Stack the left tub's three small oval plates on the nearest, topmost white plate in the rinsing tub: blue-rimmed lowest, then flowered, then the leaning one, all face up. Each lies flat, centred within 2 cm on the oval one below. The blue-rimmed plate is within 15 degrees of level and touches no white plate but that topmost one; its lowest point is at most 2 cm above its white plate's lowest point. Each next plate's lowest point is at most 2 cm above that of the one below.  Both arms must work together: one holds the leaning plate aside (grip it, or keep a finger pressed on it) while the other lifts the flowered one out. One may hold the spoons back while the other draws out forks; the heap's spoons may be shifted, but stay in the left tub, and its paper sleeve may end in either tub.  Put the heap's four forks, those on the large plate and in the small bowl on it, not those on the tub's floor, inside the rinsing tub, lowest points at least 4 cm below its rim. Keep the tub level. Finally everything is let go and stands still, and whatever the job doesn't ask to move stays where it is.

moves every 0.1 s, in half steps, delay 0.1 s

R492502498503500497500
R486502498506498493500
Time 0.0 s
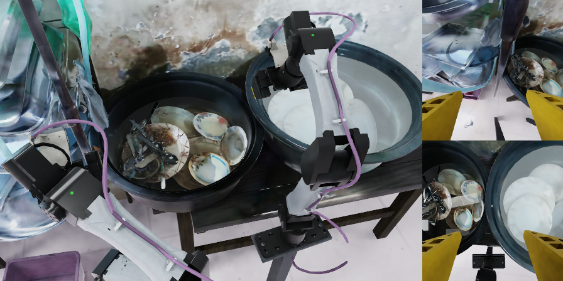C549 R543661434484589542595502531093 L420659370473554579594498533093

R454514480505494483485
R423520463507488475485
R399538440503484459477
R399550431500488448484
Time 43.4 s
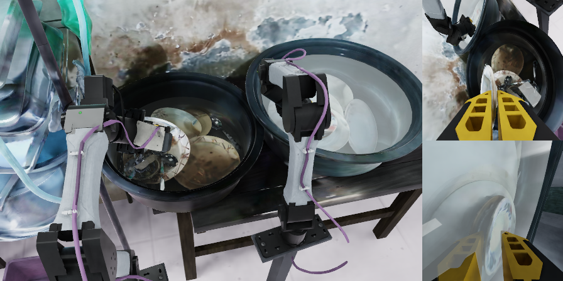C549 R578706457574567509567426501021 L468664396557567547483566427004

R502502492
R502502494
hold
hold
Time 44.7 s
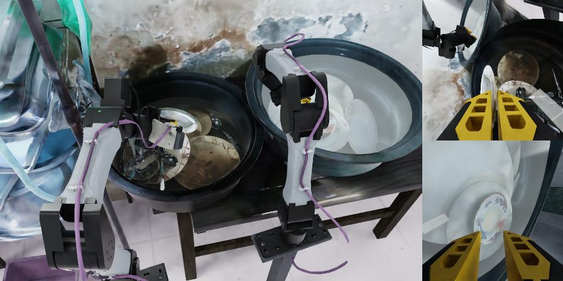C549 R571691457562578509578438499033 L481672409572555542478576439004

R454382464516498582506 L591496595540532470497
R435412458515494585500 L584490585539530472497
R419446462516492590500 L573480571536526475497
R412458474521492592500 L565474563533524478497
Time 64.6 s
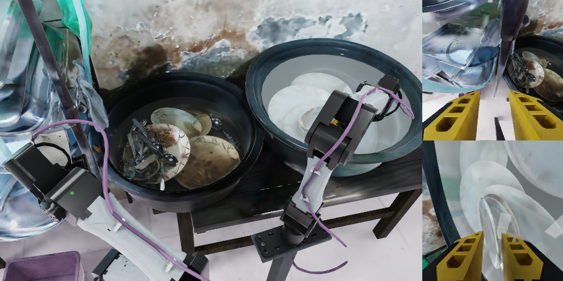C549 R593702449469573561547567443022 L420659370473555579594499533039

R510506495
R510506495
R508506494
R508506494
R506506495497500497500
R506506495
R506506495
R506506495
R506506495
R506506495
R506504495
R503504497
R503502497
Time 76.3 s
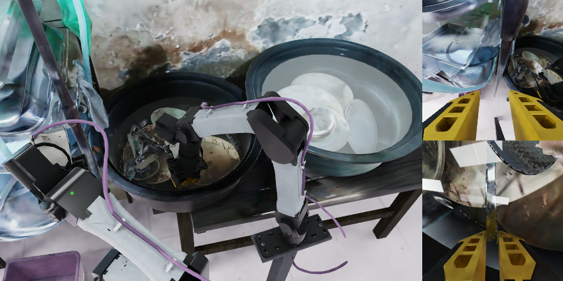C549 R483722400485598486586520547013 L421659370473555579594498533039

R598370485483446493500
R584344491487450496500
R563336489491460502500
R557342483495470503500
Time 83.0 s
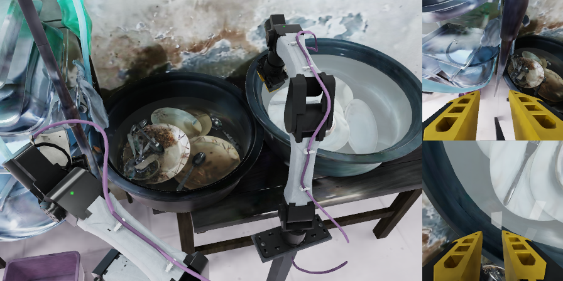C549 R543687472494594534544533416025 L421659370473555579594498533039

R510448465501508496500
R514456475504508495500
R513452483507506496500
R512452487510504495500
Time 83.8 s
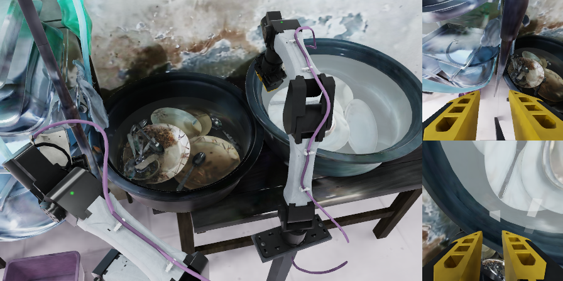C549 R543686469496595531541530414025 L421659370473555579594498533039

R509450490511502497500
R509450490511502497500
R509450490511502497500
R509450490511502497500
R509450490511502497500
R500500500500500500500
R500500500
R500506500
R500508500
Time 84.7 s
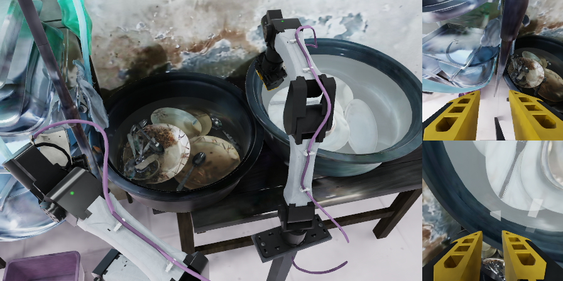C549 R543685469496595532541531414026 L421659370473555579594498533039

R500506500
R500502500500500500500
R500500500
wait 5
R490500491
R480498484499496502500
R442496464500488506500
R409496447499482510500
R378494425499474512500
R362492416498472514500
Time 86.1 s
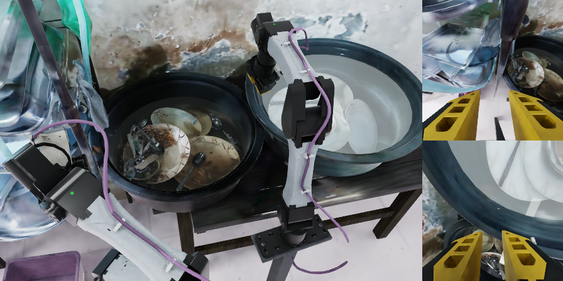C549 R531684462492595530549530418025 L421659370473555579594498533039

R358496409497472516500
R358500407495474517500
R360502408493474517500
R359500411493474517500
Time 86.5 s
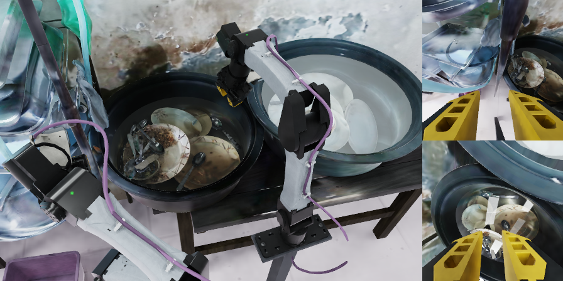C549 R507683446482595525563531428025 L421659370473555579594498533039

R354502414493474517500
R349502417493476517500
R349502419491476516500
R346502422491476516500
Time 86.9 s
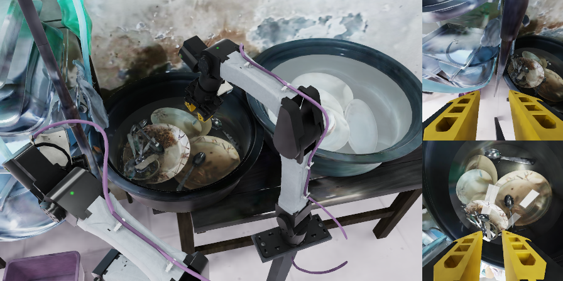C549 R484682430473594519573533440025 L421659370473555579594498533039

R349520425490476514500
R353536426490478514500
R365566434489480509500
R375588441489482509500
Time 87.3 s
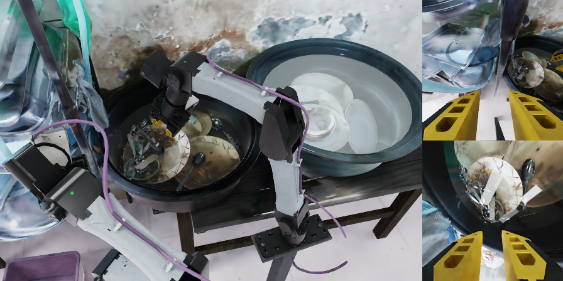C549 R463686416467594510580533450026 L421659370473555579594498533039

R388604455491486508500
R398614462493488508500
R413616471493490508500
R423612478493492508500
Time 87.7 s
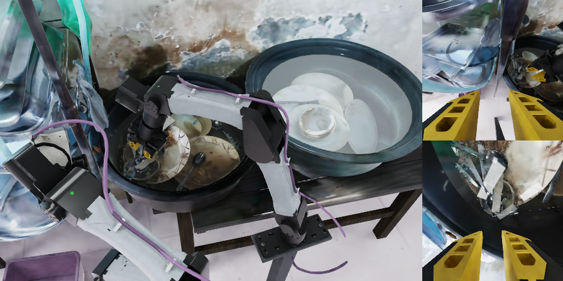C549 R449700408465594505584533456026 L421659370473555579594498533039

R439584487495496509500
R454560493496498507500
R468540495496498505500
R478532496
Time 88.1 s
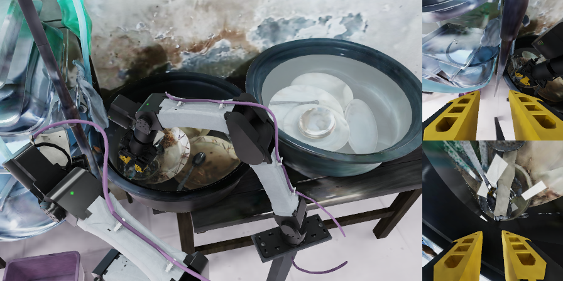C549 R443707407462592505583536458026 L421659370473555579594498533039

R490526499
R495522503498500499500
R495522503
R495522503
R496522501
R496522501
R496522501
R496522501
R496522501
R496522501
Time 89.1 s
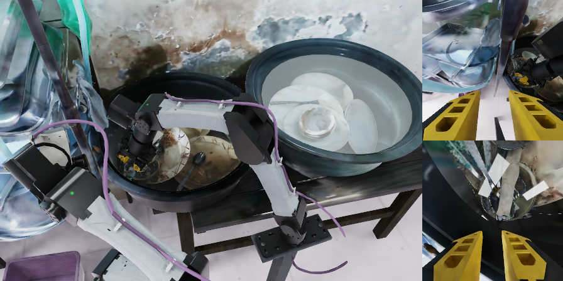C549 R442707407461592505583537458026 L421659370473555579594498533039

R498522501
R498518499
R498516499
R498514499
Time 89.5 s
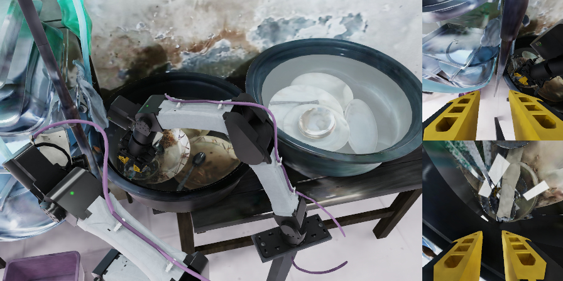C549 R442708407461592505583537458026 L421659370473555579594498533039

R498514499
R498514499
R498514499
R498514499
R498514499
R498514499
R499512498
R499508498
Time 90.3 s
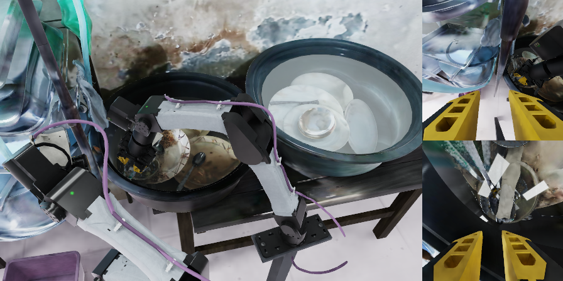C549 R442709407462592505583537458026 L421659370473555579594498533039

R499506498
R500506500
R500508500
R501506498
R501508498
R501506498
R501506498
R501506498
R501506498
R497514495
R496520493502500499500
R497534489
R498546487504500499500
R496552499504500499500
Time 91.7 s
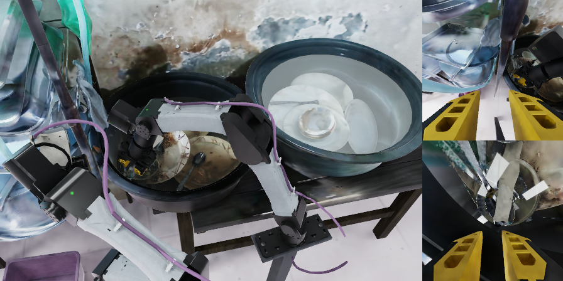C549 R443714406463593504584535458026 L421659370473555579594498533039

R491554516505500497500
R485542523504500501500
R486536519499500502500
R491524516
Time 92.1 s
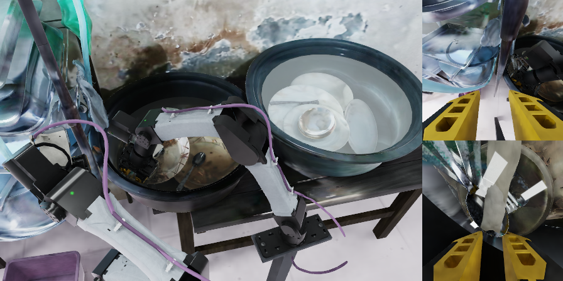C549 R441721406463593504584535458026 L421659370473555579594498533039

R496522513
R500518508
R503516505
R506506502503498497500
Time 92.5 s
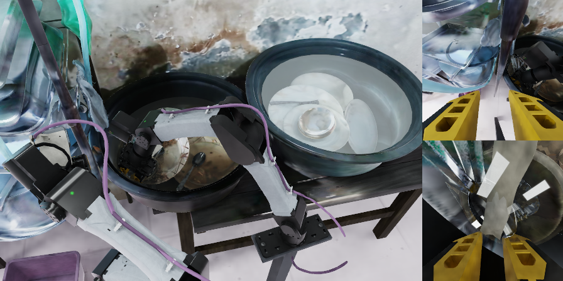C549 R440722407462592504583536458026 L421659370473555579594498533039

R508500500
R508500500
R508500500
R508500500
R508500500
R508500500
R506500500
R506500500
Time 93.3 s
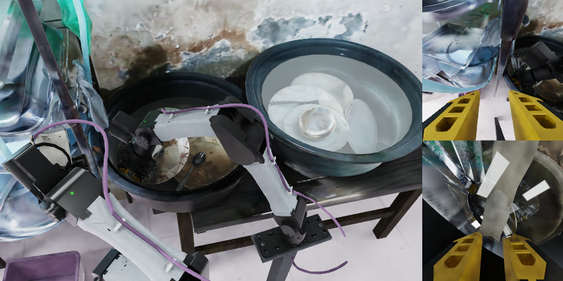C549 R440722407462592504583536458026 L421659370473555579594498533039

R506498500
R506498500
R506498500
R506498500
R506498500
R506498502
R502500501501500498495
R498500499500500500495
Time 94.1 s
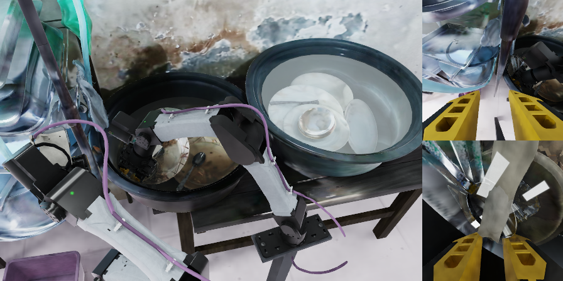C549 R440722407462592504584536459024 L421659370473555579594498533039

R498498499500500500490
R498498501500500500490
R499498502500500500491
R498498501499500502494
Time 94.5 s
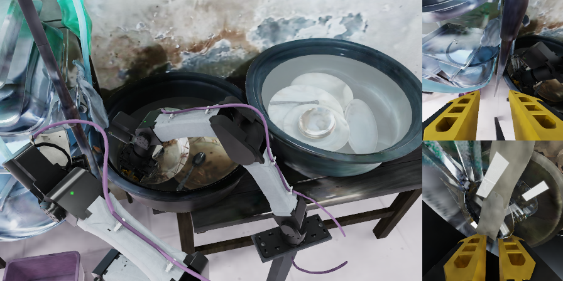C549 R441723407463593504584535459010 L421659370473555579594498533039

R496498501499500502495
R496498501499500502495
R496498499499500502495
R496498499
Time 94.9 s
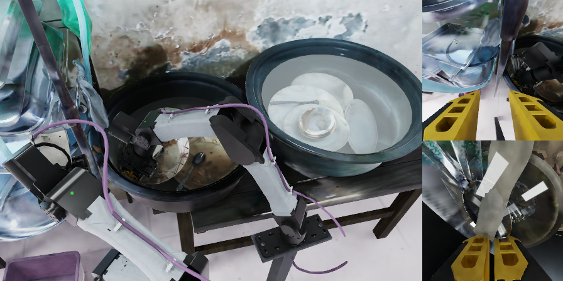C549 R441723407463593504584535460003 L421659370473555579594498533039

R496498499
R496498501
R496498501499502502505
R496498501
R496498499
R496498501
R496498501
R501488502493504504500
R506478502488504505500
R506456500474502511500
R503432503460502517500
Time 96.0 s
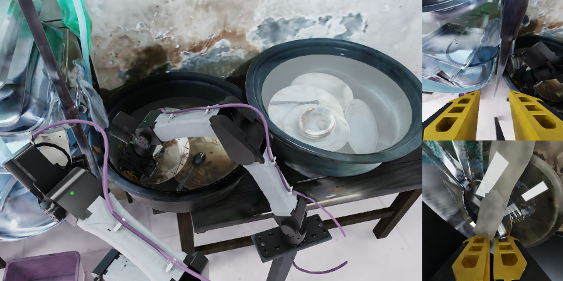C549 R441722407462592502584535459003 L421659370473555579594498533039

R506410500448498522500
R506392493440494526500
R507378477443486525500
R508370465445482524500
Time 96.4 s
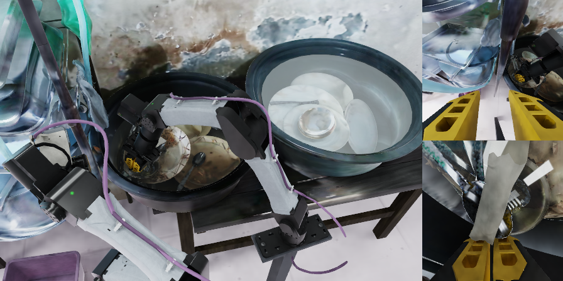C549 R443712410454586480581531450002 L421659370473555579594498533039

R507358448455478520500
R508354436460474517500
R513360435471472513500
R519374441479474507500
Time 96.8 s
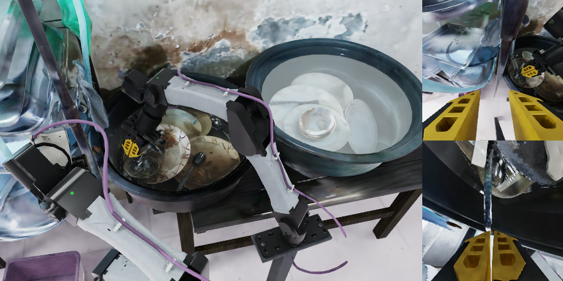C549 R443693406449578465582532452001 L421659370473555579594498533039

R520420452484478499505
R519458462483484493500
R513490468484490491500
R507500475485492494500
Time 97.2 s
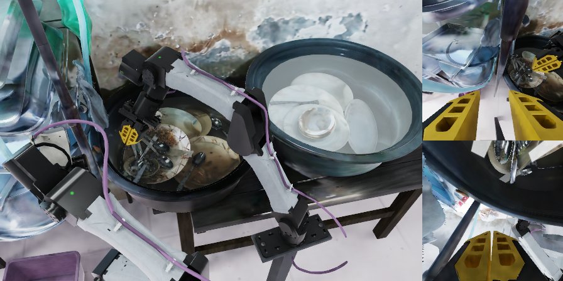C549 R446679402451576458585532458000 L421659370473555579594498533039

R500516479488494499500
R495532482491496502500
R492530483491496504500
R487500488497496512500
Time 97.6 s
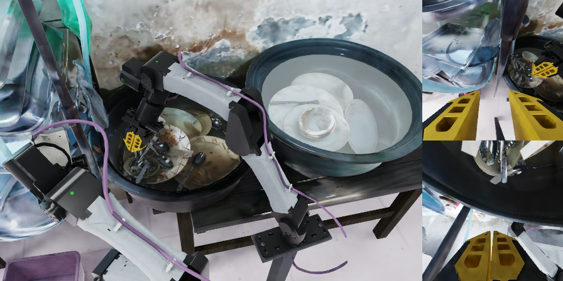C549 R449689400459578453588521457000 L421659370473555579594498533039

R479466492501496519500
R482462491501496519500
R486462490499496516500
R487462488499496516500
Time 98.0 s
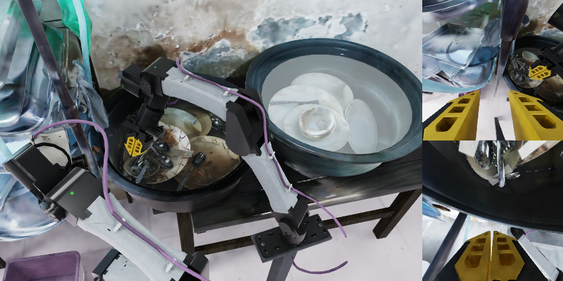C549 R447689400457578454588523458000 L421659370473555579594498533039

R487462488500498515500
R487462488500498515500
R489462488498498514500
R489462488498498514500
R489462488498498514500
R487462488498498514500
R487462488500498515500
R500500500500500500500
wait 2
R498496499
R498496499
R500498500
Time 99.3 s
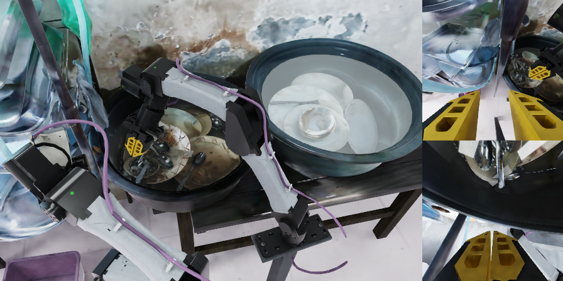C549 R448690401458578454588523458000 L421659370473555579594498533039

R500500500500500500500
hold
R496494499
R498492501
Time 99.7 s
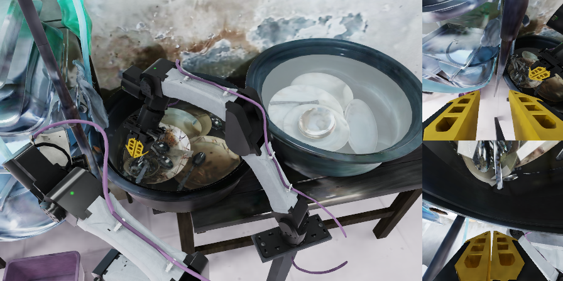C549 R448690401459579454588521458000 L421659370473555579594498533039

R498492501
R496492501
R496492499
R496492499
R496492499
R496492499
R496492499
R496492501
R496492501
R496492499
R496492499
R496500505508500502514
R495506509516498501506
R500536523535496494507
R505562535554496486500
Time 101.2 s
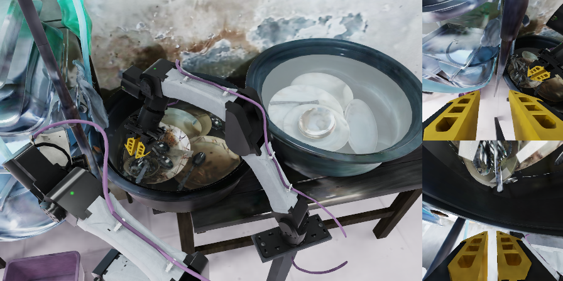C549 R448693402461582458589522459007 L421659370473555579594498533039

R509582546568494480516
R508582560578494481511
R499578562573496486510
R491578560561498491505
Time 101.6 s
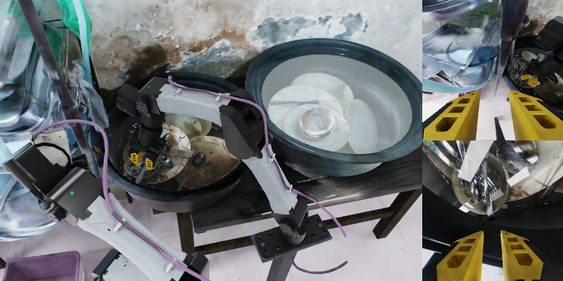C549 R452711406477595481594517469024 L421659370473555579594498533039

R482562547542500498500
R475550536528504504500
R471542527519504506500
R474544518512502503500
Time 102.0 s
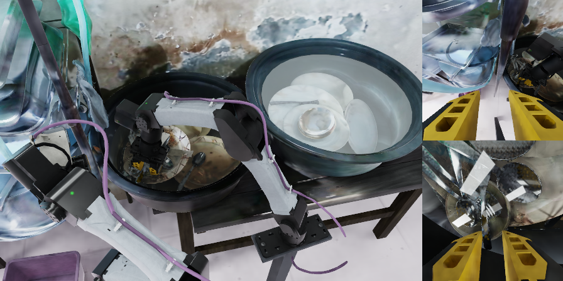C549 R451719410479598496594519472026 L421659370473555579594498533039

R480542511508502500500
R486542506
R491536504
R493530502
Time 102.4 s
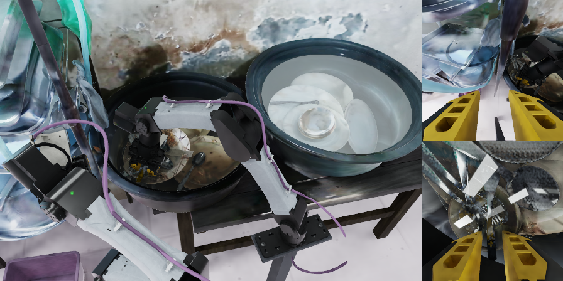C549 R449722411477597498594521473026 L421659370473555579594498533039

R495518503501502498500
R499512502
R499512502
R499512502
R499512502
R497512503
R497512503
R498512501
R498512501
R497512503
R497512503
R497512503
R497512503
R498512501
R497510503
R499510502
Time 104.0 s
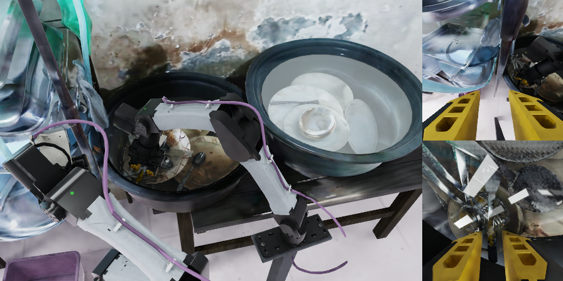C549 R449722411477597498594522473026 L421659370473555579594498533039

R497508503
R497508503
R497508503
R497512503
R495516503
R495516503
R497518503
R498516501501502498495
R499516502501502498495
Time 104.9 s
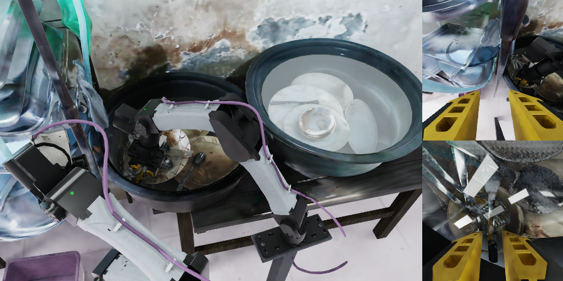C549 R449722411477597498594522473025 L421659370473555579594498533039

R499514502501502498490
R499514502500502500490
R499514502500502500491
R499514502501502498493
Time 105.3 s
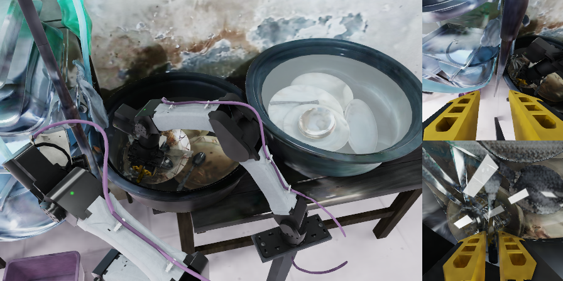C549 R449723411477597498594522473012 L421659370473555579594498533039

R499512502501502498494
R499512502501502498495
R499512502501502498495
R499512502501502498495
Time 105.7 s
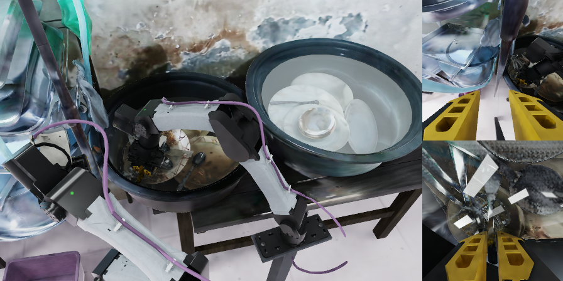C549 R449723411477597498594522473011 L421659370473555579594498533039

R499512502501502498505
R499512502
R502506501
R502500499
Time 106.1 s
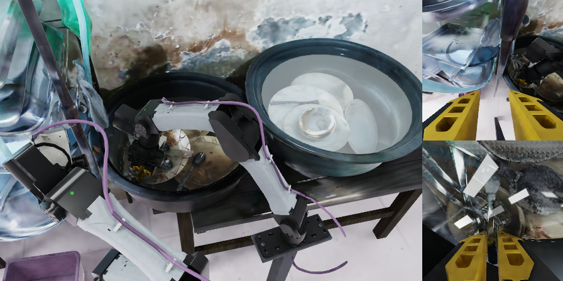C549 R449723411477597498594522472011 L421659370473555579594498533039

R504490499492502500500
R505480497485502502500
R507464492467498507500
R506450485451496511500
R512426474442488512500
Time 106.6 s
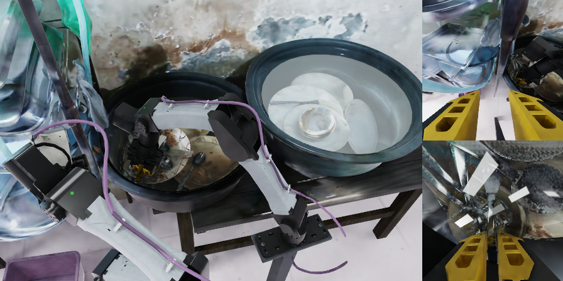C549 R448721412475596491593521469011 L421659370473555579594498533039

R520408460442482514500
R521386450454478514500
R521366443465480513500
R519348457484488512500
